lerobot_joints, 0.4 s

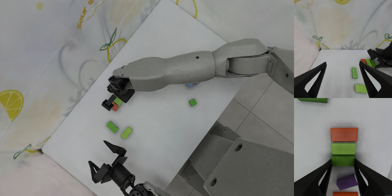R joints -34 -20 59 77 29 -41 69, 546 31 18, -1 21 -98, 100 1 0, 57. L joints -30 3 3 -127 3 27 0, 447 248 191, 94 2 -35, 1 -100 -1, 89. Camera 406 17 839, 4 -6 -100, -79 -61 0
{"right_j1.pos": -34.1, "right_j2.pos": -19.5, "right_j3.pos": 58.8, "right_j4.pos": 76.9, "right_j5.pos": 28.6, "right_j6.pos": -41.4, "right_j7.pos": 69.1, "right_grip.pos": 63, "left_j1.pos": -30.5, "left_j2.pos": 2.9, "left_j3.pos": 2.8, "left_j4.pos": -126.8, "left_j5.pos": 3.2, "left_j6.pos": 26.9, "left_j7.pos": -0.2, "left_grip.pos": 99}

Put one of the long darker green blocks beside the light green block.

{"right_j1.pos": -33.5, "right_j2.pos": -19.0, "right_j3.pos": 57.7, "right_j4.pos": 76.8, "right_j5.pos": 30.3, "right_j6.pos": -41.2, "right_j7.pos": 70.1, "right_grip.pos": 18, "left_j1.pos": -30.6, "left_j2.pos": 2.9, "left_j3.pos": 2.6, "left_j4.pos": -126.5, "left_j5.pos": 3.1, "left_j6.pos": 26.6, "left_j7.pos": -0.3, "left_grip.pos": 99}
